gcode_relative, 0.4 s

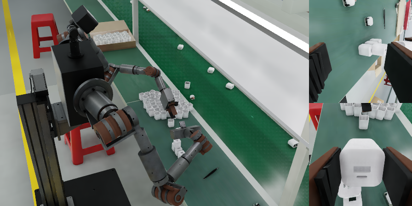R 435 -126 145, 14 82 -56, 99 -14 4, 34. L 479 62 113, 6 -83 -56, -8 -56 82, 49. Camera -241 -1458 1342, 30 77 -56, 93 -37 0

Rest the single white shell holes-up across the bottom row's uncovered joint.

T1 G91 G1 X-8.3 Y-15.1 Z-0.8 A-11.5 B1.3 C1.7 S28.9
T2 G91 G1 X1.0 Y16.4 Z-8.5 A12.0 B-3.1 C-0.8 S48.5
